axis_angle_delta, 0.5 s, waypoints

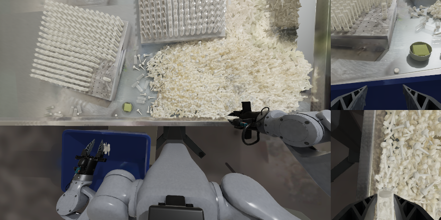R 228 -248 178, 1 28 -96, 100 5 2, 16. L 97 406 137, 82 -4 -57, -11 -99 -9, 40. Camera 293 1 713, -5 8 -100, -1 -100 -7

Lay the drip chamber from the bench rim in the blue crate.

right position: 5.9 0.8 -0.4; rotation: -0.40 -0.43 0.81 27.8; gripper: 0.0
left position: 0.0 0.0 0.0; gripper: 4.0
